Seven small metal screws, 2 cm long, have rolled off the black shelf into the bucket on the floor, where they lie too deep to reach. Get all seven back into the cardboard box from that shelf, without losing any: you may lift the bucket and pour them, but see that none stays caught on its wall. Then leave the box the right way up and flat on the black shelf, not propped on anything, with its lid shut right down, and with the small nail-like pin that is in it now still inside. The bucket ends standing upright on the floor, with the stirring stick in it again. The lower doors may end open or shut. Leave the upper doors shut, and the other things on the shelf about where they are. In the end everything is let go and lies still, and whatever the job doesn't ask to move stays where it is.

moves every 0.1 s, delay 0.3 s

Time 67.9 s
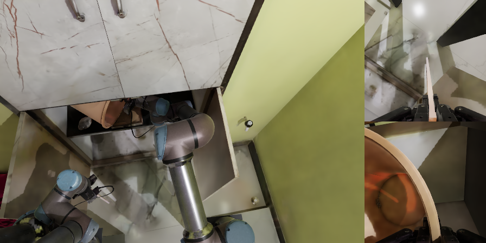C567 R422778418408508538498401515010 L408813301494600506429500429009

R505500493508504502490
R506500493507504502490
R506501493507504502490
R506501492507504502490
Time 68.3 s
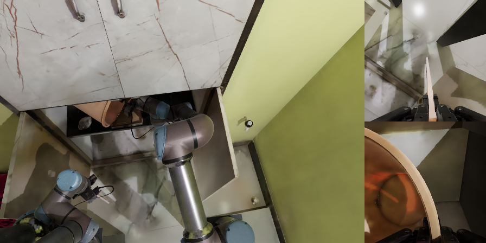C567 R423777417409504541499400508010 L408813301494600506429500429009

R506501492507504502490
R507501492507504502490
R507501492507504503490
R507501492506503503490
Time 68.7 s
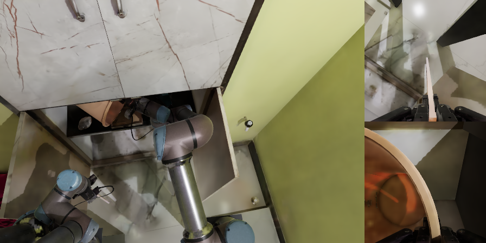C567 R425777416410500544501400501010 L408813301494600506429500429009

R507501492506503503490
R506502492506503503490
R507502492505504503490
R507502491505504503490
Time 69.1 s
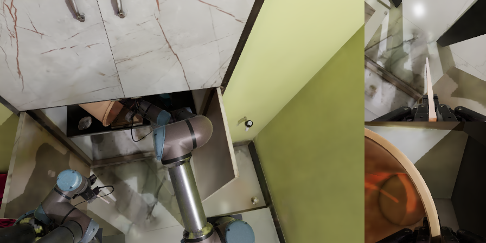C567 R427777414412495547503400496010 L408813301494600506429500429009

R507501491505504502490
R507501491505504502490
R506501491505504502490
R506502491505503503490
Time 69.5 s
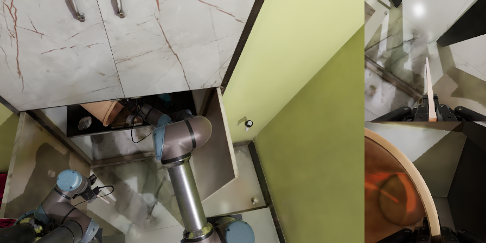C567 R429778412413491549505401491010 L408813301494600506429500429009

R506502491505503503490
R506502491505503503490
R507502491505503503490
R507502491505504503490
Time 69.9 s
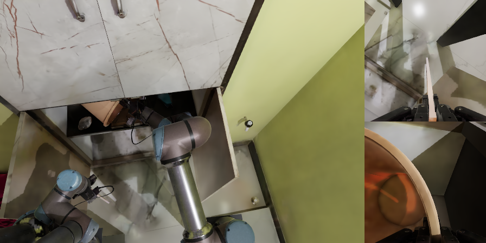C567 R430778410415487551507401487010 L408813301494600506429500429009

R507502490505504503490
R508503490505504503490
R508503489506504504490
R509503488506504504490
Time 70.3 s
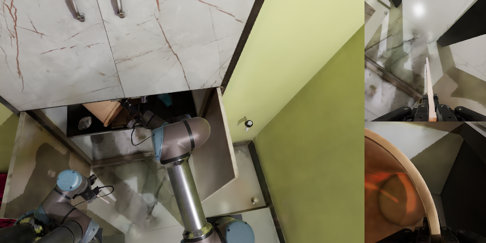C567 R432778408417483553509402482010 L408813301494600506429500429009

R510503488506504505490
R510503488506503505490
R508503490505503504490
R507503490504502504490
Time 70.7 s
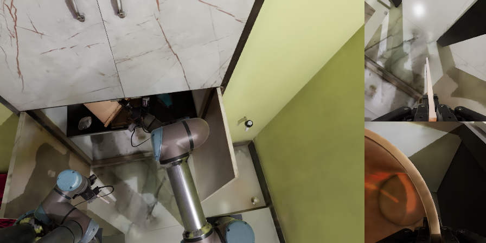C567 R434778406419478555511403477010 L408813301494600506429500429009

R507503490504502503490
R507503491504502503490
R506503492504502503490
R506503492503502503490
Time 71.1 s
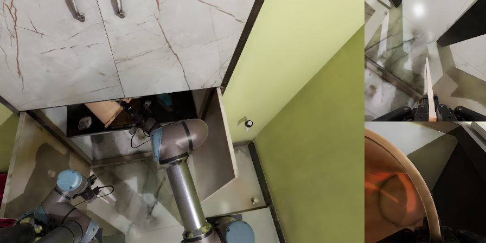C567 R437779403422472556514405473010 L408813301494600506429500429009

R505503493503502503490
R505502493503502503490
R504502494503501503490
R504501494502501502490
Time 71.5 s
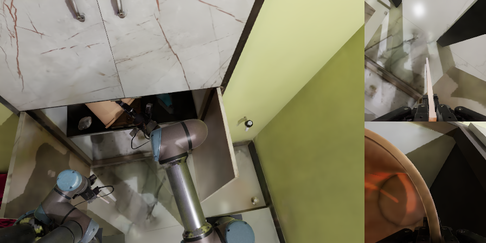C567 R438780402423469556516406469010 L408813301494600506429500429009

R503501495502501502490
R503501496
R502501496502501502490
R502502496
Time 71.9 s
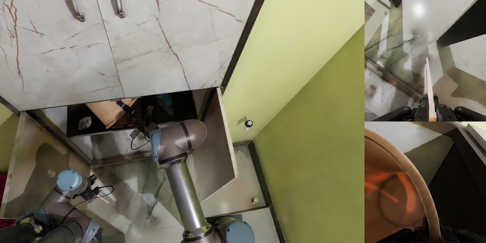C567 R440780400425466557517407467010 L408813301494600506429500429009

R502502496
R502501497
R502501497501500502490
R502501497
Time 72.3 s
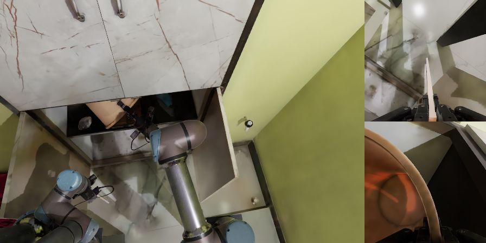C567 R440780399426464557518408466010 L408813301494600506429500429009

R503501497501501502490
R503501497
R503501497502501502490
R502501497
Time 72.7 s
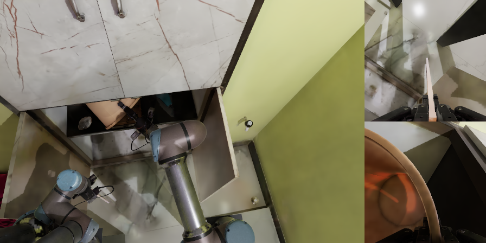C567 R441781399426463557519408465010 L408813301494600506429500429009

R502501497
R501501498
hold
hold
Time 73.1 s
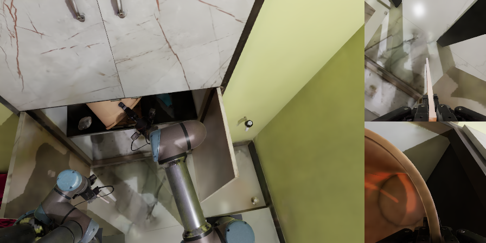C567 R442781398427462557520409464010 L408813301494600506429500429009

hold
hold
hold
hold
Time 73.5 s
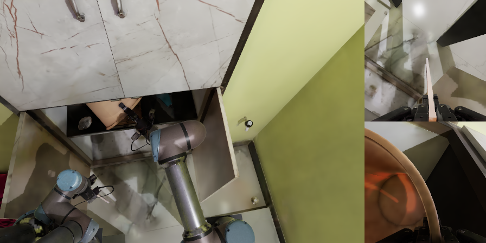C567 R442781397427461557521409464010 L408813301494600506429500429009

hold
R498498498
R496492493498498496490
R492483485496496492490
R488473473493494487490
R487463458491491484490
R488458441489488481490
R490454423487486479490
R495454406486484479490
R500456394486483480490
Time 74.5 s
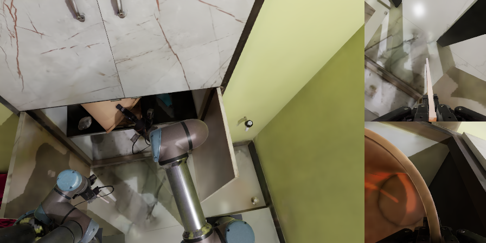C567 R439776392422471555514406469010 L408813301494600506429500429009

R505460387486482482490
R509466389487483485490
R510472400489485488490
R509480421492489491490
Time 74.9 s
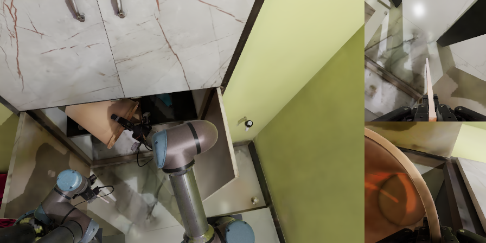C567 R438766372412491547500402481010 L408813301494600506429500429009

R507487447495493494490
R505492468497496497490
R503495483498498498490
R501497491
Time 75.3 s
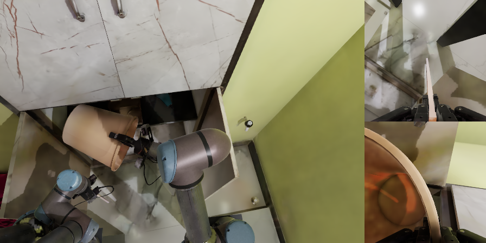C567 R440759348407505536491401490010 L408813301494600506429500429009

R501498496
R500498497
R500499499
hold
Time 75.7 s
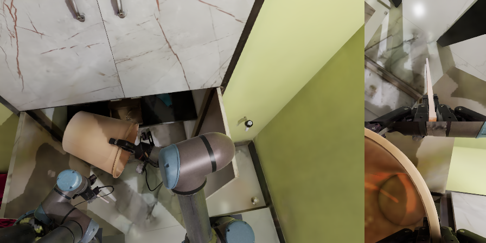C567 R441758343406508533489401492010 L408813301494600506429500429009

hold
R500506502500501499490
R501525505498502495490
R503554509495505487490
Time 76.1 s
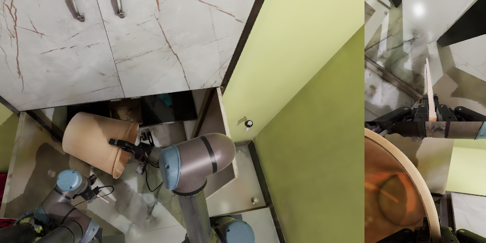C567 R441757342406508533488401492010 L408813301494600506429500429009

R508591509491507478490
R515628503487507467490
R514610500489506472490
R524633486487503464490
R520600485491501473490
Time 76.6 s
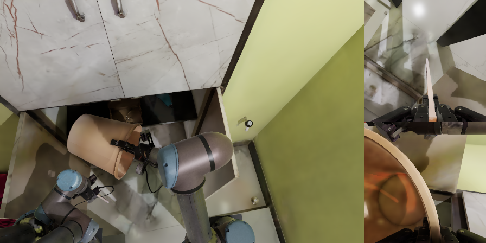C567 R441768344408518536479402496010 L408813301494600506429500429009

R533625469488497464490
R527596473491497473490
R543619454488493464490
R535591462491494472490
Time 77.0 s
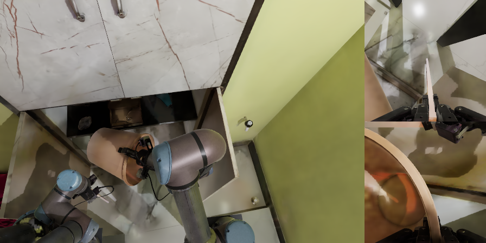C567 R445796342418544536454411506010 L408813301494600506429500429009

R550609443488489465490
R563614426485484461490
R554592437487486468490
R561589428486483468490
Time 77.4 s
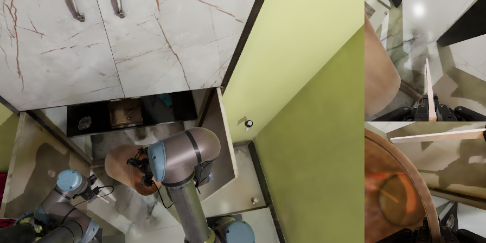C567 R454822334432567528433427510010 L408813301494600506429500429009

R559574431487483471490
R551559440489485476490
R537541456492489483490
R524525472495493490490
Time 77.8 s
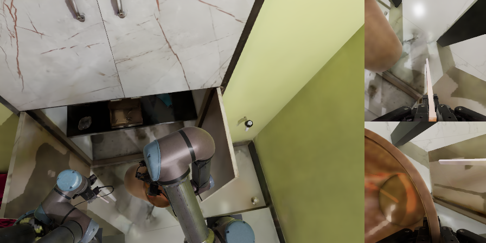C567 R467845319451586513414450508010 L408813301494600506429500429009

R513514485497497495490
R507508492498499497490
R504505496
R502503497
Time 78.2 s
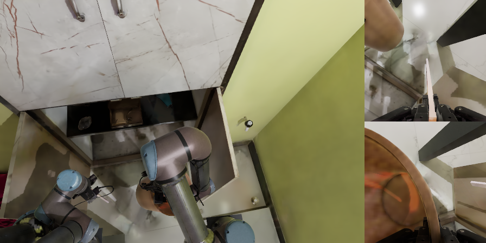C567 R477856307465594502406465501010 L408813301494600506429500429009

R502502498
hold
hold
hold
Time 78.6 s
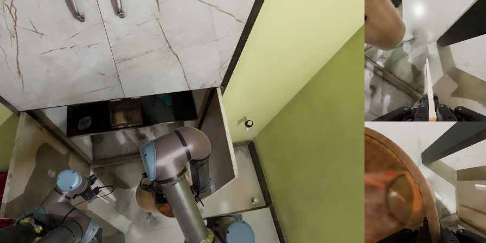C567 R478857306466594501406466501010 L408813301494600506429500429009

hold
R499502502501499500490
R497509506502496500490
R494519512504492499490
R490533519506486498490
R486548525508481497490
R484563529510475495490
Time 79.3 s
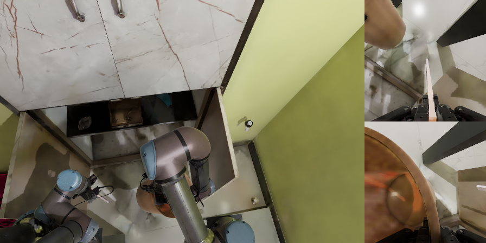C567 R478859306467594501406467500010 L408813301494600506429500429009

R481577532511470494490
R479590534513466493490
R479602533514462492490
R479612531515458491490
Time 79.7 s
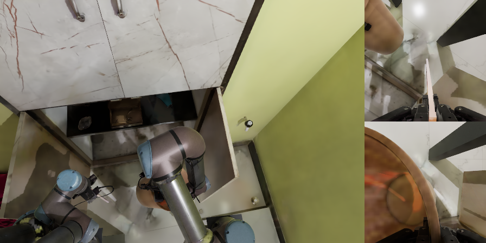C567 R475869311469595502406470485010 L408813301494600506429500429009

R480620527515455490490
R482626521515453489490
R485631515515451489490
R490600509511462491490
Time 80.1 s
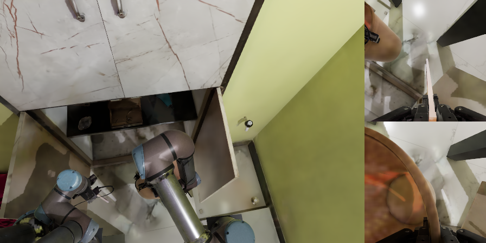C567 R470893319474597504414479454010 L408813301494600506429500429009

R493601504511462491490
R497602498511461490490
R500609494511458489490
R503613488511455488490
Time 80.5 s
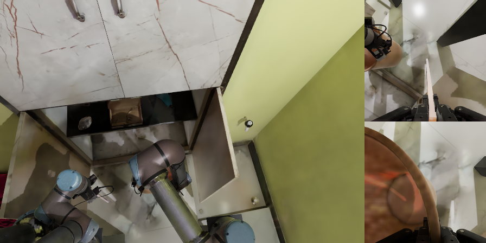C567 R466922323481598507436493423010 L408813301494600506429500429009

R507612484511455488490
R511606480510456488490
R514597477509459489490
R516586476508462489490
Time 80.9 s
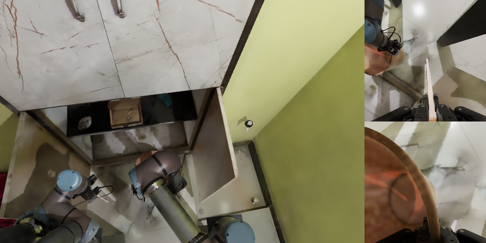C567 R466948322487599510466505406010 L408813301494600506429500429009

R517574477507466490490
R516561479506471492490
R514548483504477493490
R510534487503484495490
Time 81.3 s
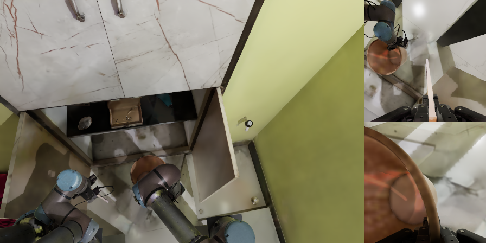C567 R469972317492599514501514401010 L408813301494600506429500429009

R507521492502490497490
R503512496501494498490
R501505499501497499490
R500502500
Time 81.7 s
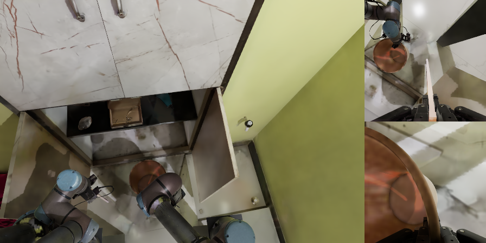C567 R473984312495599516522517404010 L408813301494600506429500429009

hold
hold
hold
hold
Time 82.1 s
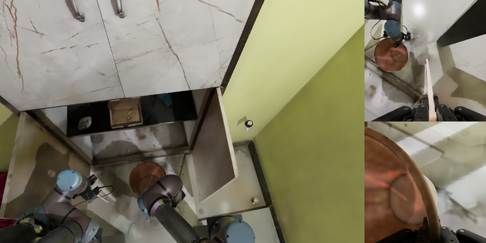C567 R474987311496598517525517405010 L408813301494600506429500429009

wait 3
R499505502502500501490
R498514505505499503490
R498519506507499504490
R499516505506499503490
R500512503505500502490
R500507501
R500503500
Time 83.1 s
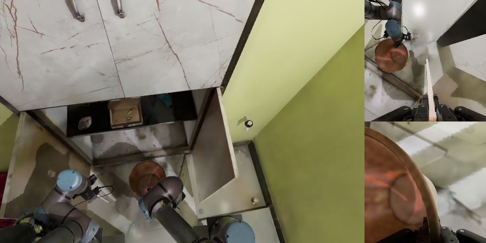C567 R473989312494598520526521406010 L408813301494600506429500429009

hold
hold
hold
hold
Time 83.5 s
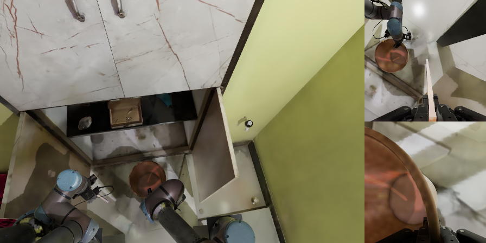C567 R473991313492597524526525407010 L408813301494600506429500429009

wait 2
R500500500499500500534
R500500500499500500534
R500499500499500500534
R501498500500500500534
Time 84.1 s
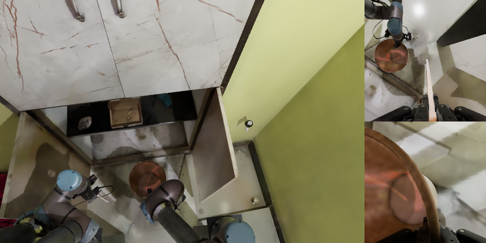C567 R473991313492597524525525407010 L408813301494600506429500429009

R501488498500500500521
R501478496500500500506
R502465493
R503455490
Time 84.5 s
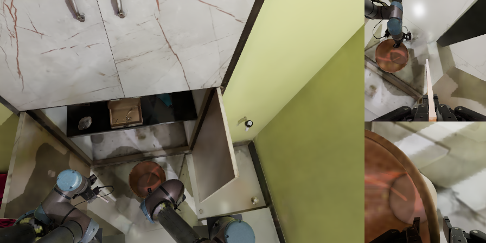C567 R473991312492597523525525406041 L408813301494600506429500429009

R503448488
R504443487
R505433489501502501500
R506424491501505502500
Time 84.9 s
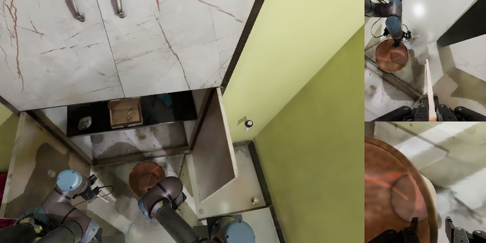C567 R474984311493597523525524406044 L408813301494600506429500429009

R508415497502509504500
R509409501502512505500
R508429503502510504500
R509427509502514505500
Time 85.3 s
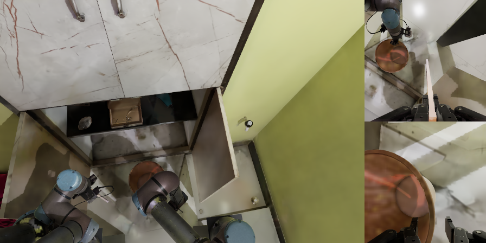C567 R475969308492597524524525406044 L408813301494600506429500429009

R510425513503516506500
R511418519503520508500
R512411523504523509500
R510431519503519507500
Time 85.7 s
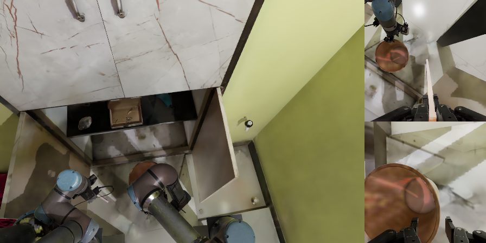C567 R477950309491596526514527405044 L408813301494600506429500429009

R510429522503520508500
R511427524503522508500
R512420529504525510500
R513414532504527510500
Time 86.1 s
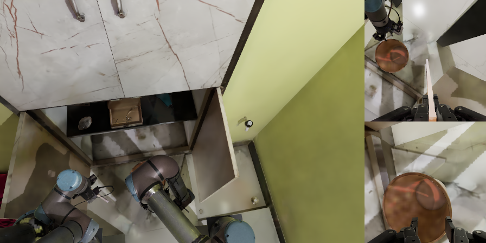C567 R480931313489595530496530405044 L408813301494600506429500429009

R511433525503521508500
R511431526504522509500
R512429528504523509500
R513421531504526510500
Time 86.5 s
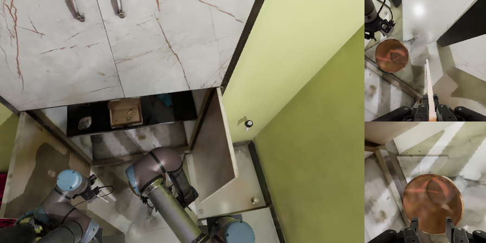C567 R483912320489593534475531408044 L408813301494600506429500429009

R514415534504529511500
R511433527503523509500
R512432528504523509500
R513429529504524509500
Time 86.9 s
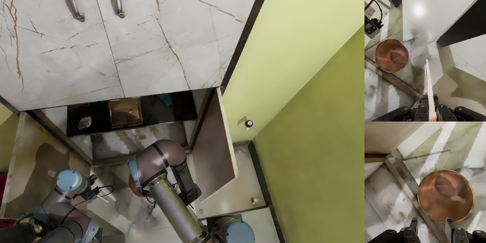C567 R485895326489591539455531416044 L408813301494600506429500429009

R514422532504526510500
R515416535505529511500
R512434527504523508500
R513432527504523509500
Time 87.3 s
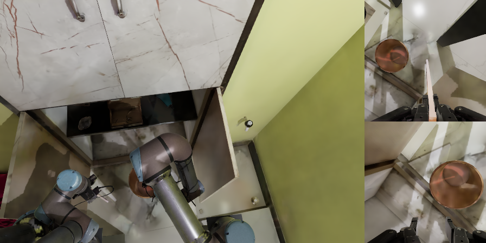C567 R488878334490589544437529428044 L408813301494600506429500429009

R513430528504524509500
R515423532504526510500
R516416535504529511500
R513434527503522509500
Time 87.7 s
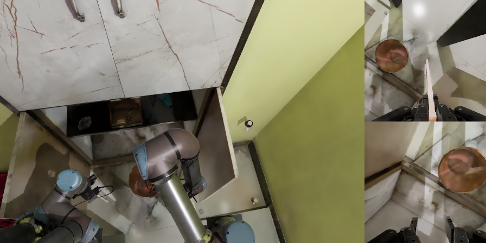C567 R491860341493587549421525444044 L408813301494600506429500429009

R513433528503523509500
R514430529503524510500
R516423532504526511500
R518417535504528512500
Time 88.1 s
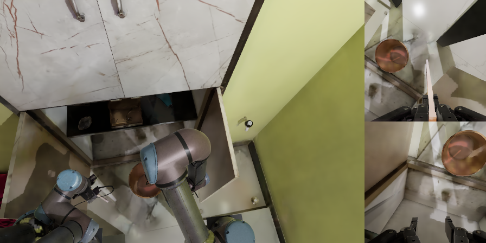C567 R495842349497585552409520463044 L408813301494600506429500429009

R514435527504522510500
R515436526503521510500
R515438526503520510500
R514444523503518509500
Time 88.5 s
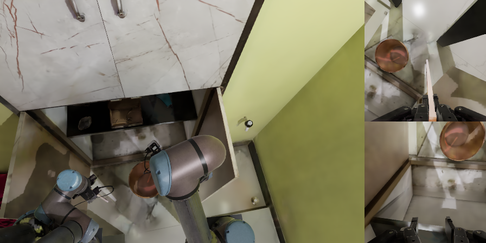C567 R498824356501584555402512483044 L408813301494600506429500429009

R512450522502516508500
R509464516502511506500
R505477510501507504500
R503487506501504502500
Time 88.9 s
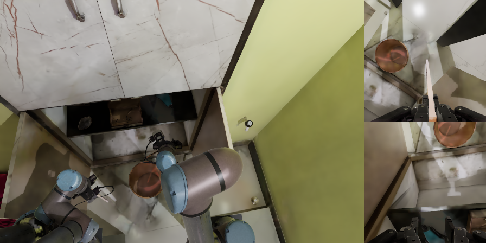C567 R502810362503583556400504500044 L408813301494600506429500429009

R501493504
R500496503
R500498502
R500498502
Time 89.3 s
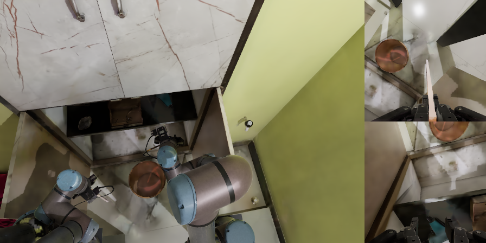C567 R503803365504582557400500507044 L408813301494600506429500429009

hold
hold
hold
hold
